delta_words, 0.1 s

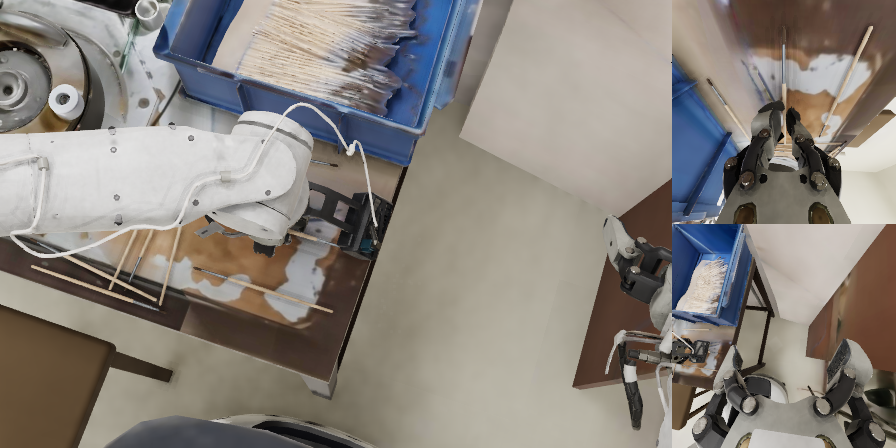R 301 713 167, 13 60 79, 99 2 -17, 120. L -66 965 231, 2 100 4, -30 4 -95, 3. Camera 996, 0 97 24, 100 0 0

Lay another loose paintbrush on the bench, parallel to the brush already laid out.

L down 9 near 4 tipaway 0 close 3
